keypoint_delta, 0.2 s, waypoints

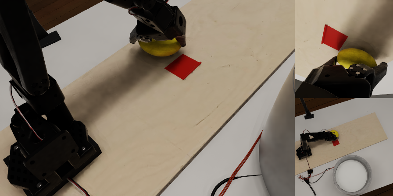R 12 290 372, 37 85 38, -90 24 35, 83. Camera 311, -9 76 65, 99 11 0

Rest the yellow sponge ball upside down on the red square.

R498500500463510516537491486
